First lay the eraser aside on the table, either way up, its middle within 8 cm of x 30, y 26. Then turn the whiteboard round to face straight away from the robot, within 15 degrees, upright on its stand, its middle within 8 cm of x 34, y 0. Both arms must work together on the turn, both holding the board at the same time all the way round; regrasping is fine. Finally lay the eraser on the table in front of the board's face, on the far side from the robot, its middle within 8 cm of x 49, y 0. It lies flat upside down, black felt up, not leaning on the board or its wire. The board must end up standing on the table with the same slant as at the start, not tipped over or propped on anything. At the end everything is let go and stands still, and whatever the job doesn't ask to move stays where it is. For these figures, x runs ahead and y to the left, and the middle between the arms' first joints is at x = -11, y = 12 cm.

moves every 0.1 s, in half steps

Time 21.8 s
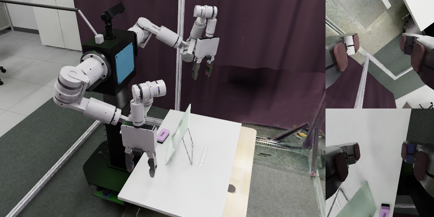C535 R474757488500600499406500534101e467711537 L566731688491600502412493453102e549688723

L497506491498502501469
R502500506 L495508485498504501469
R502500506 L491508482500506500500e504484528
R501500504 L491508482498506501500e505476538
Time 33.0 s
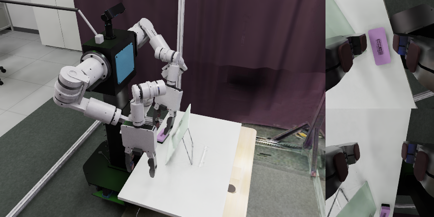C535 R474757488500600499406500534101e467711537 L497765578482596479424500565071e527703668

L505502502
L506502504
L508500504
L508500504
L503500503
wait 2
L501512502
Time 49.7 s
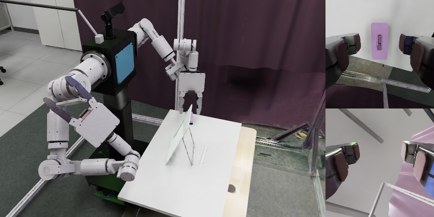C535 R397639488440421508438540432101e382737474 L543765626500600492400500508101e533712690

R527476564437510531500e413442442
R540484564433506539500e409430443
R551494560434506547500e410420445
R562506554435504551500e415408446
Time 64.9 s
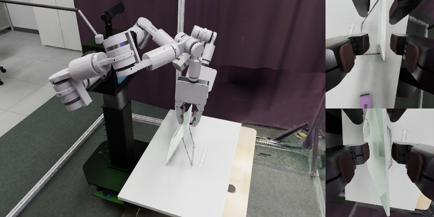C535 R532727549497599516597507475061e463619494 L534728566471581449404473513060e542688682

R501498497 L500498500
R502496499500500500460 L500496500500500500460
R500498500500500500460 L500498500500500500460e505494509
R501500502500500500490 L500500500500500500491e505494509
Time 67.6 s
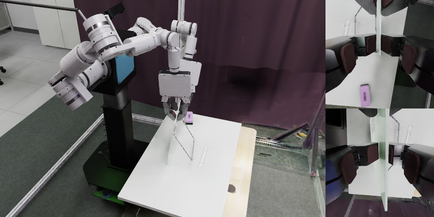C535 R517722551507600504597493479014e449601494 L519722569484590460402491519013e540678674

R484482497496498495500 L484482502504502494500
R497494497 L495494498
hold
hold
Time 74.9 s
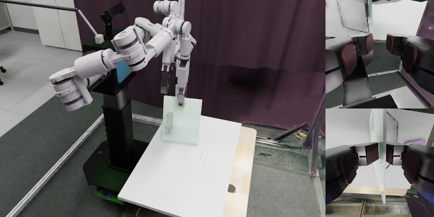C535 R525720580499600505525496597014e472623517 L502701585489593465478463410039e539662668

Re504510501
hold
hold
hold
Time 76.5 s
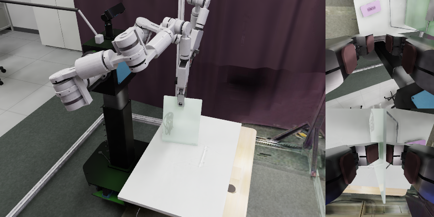C535 R525720580499600505525496597014e472624517 L533706647472592473465465413037e552675714

L502502506
hold
hold
hold
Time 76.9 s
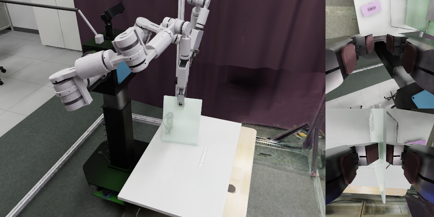C535 R525720580499600505525496597014e472624517 L533706648472592473465464413040e552675714

hold
hold
hold
L502498482498498501500e500500494
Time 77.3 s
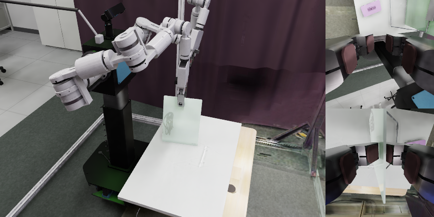C535 R525720580499600505525496597014e472624517 L533706648472592473465464413037e552675714

L509494435494494502500e499496468
L515490378490490502500e497494437
L523490334487486500500e491490416
L533490309488484496500e486484401
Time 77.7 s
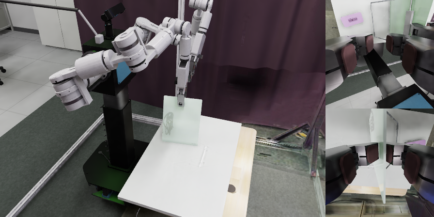C535 R525720580499600505525496597014e472624517 L538704618475589463474457414039e550674700

L538494299488484491500e477480394
L539496314489486487500e472480399
L539496337489488483500e470482411
L529496375494492483500e473484431
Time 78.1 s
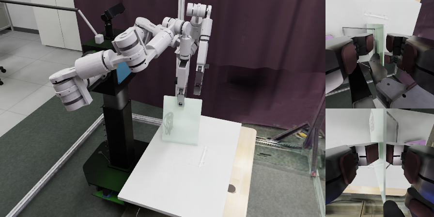C535 R525720580499600505525496597014e472624517 L546704583487588454478453415039e545671682

L516496426497496491500e483488457
L504498475e492496484
L501500496
hold
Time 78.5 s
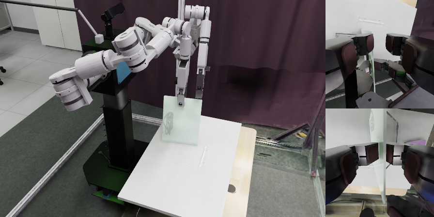C535 R525720580499600505525496597014e472624517 L548703574492588453478452415038e543669677

hold
hold
hold
hold
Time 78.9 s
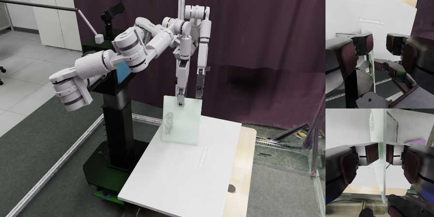C535 R525720580499600505525496597014e472624517 L548703574492588453478452415040e543669677

hold
L497510499500500500520
L496522499500500500522
L494526500500500500505
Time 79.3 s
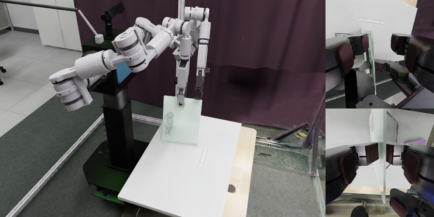C535 R525720580499600505525496597014e472624517 L548706574492588453477452415060e543672677

L495526498
L495528498
L496526499
L496524499
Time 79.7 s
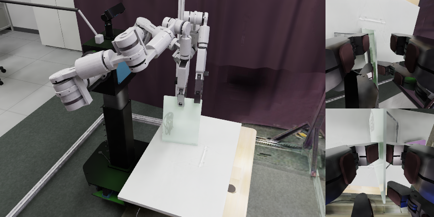C535 R525720580499600505525496597014e472624517 L547711574492588453477452415059e543676678

L493526498
L493524498
L495526498
L495528498e503514514
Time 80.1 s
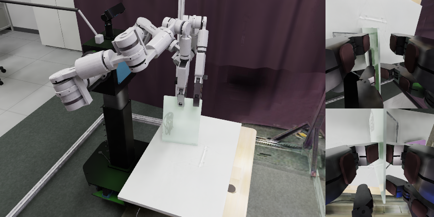C535 R525720580499600505525496597014e472624517 L546716573492588453477452415057e542680678

L496526499e505512513
L496526501
L494526500
Re504512501 L496524499
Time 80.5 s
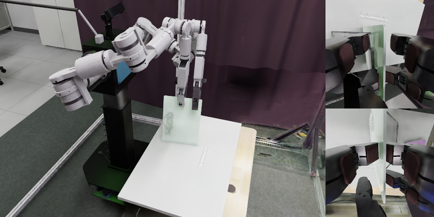C535 R525720580499600505525496597014e472624517 L545722573492588453477452415059e542684680

Re506512500 L497510499
L500498500
L500496500500500500460
L500500500500500500460
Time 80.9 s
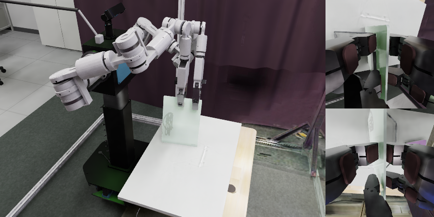C535 R525720580498600505525496597014e473625517 L545723573492588453477453415024e542685681

L500500500500500500495
L500498500500500500505
hold
hold
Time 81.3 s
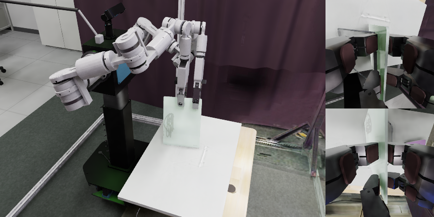C535 R525720580499600505525496597014e473625517 L545723573492588453478453415013e542685681

L499500498500500500506
hold
hold
hold
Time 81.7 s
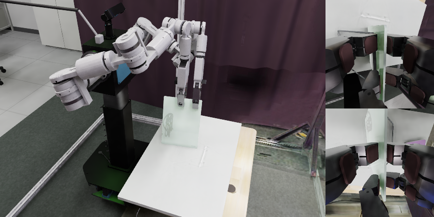C535 R525720580499600505525496597014e473625517 L545723573492588453478453415012e542685681

hold
L500500500500500500505
hold
hold
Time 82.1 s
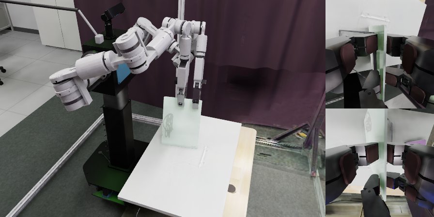C535 R525720580499600505525496597014e473625517 L545723573492588453478453415013e542685681

L500502500500500500506
hold
hold
hold
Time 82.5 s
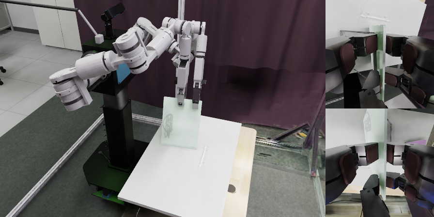C535 R525720580499600505525496597014e473625517 L545723573492588453478453415013e542685681

hold
L500500500500500500505
hold
hold
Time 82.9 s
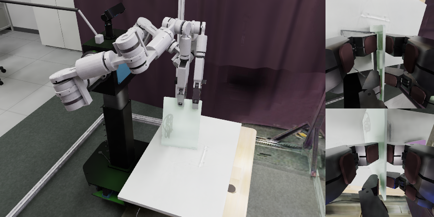C535 R525720580499600505525496597014e473626517 L545723573492588453478453415012e542685680

hold
R504500492500486500500 L503500503506488506500
R503500486498472501500 L505500507513476512505
R502500482498470501500 L505500507514472514500
